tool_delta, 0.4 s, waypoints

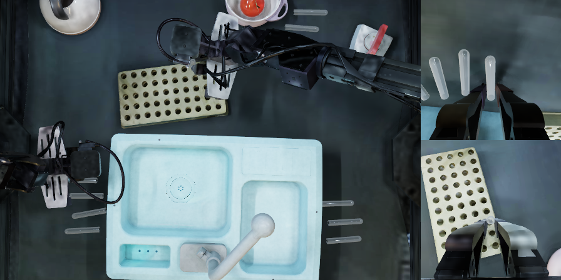R -29 816 184, -54 83 8, 14 -1 99, 9. L -259 858 -16, 34 94 3, -12 1 99, 9. Camera 875, 0 100 4, 100 0 0

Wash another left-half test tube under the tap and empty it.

R499500500500500500515 L490500429498503503491
